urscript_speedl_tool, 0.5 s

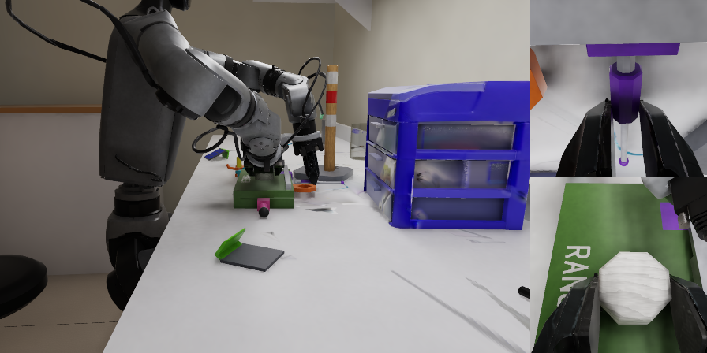R -2 159 778, 2 58 82, 100 -1 -2, 38. L 106 189 839, 19 98 0, 2 0 100, 14. Camera 208, 0 21 98, 100 0 0

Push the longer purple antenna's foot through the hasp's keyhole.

speedl(in_tool([0.000, 0.000, 0.000, 0.00, 0.00, 0.00]), a=5) # right
rq_move(255) # right
speedl(in_tool([0.012, 0.000, -0.004, 0.00, 0.00, 0.00]), a=5) # left
rq_move(255) # left
